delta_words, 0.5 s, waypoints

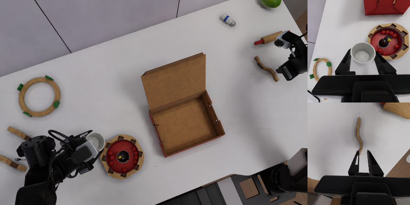R 417 791 324, -15 97 20, 81 0 59, 22. L -171 760 83, 48 68 55, 53 28 -80, 58. Camera 843, 0 97 26, 100 0 0

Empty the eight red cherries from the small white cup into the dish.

R away 1 tipaway 0 open 1 L left 9 down 32 away 107 tipaway 1 tipright 22 close 41
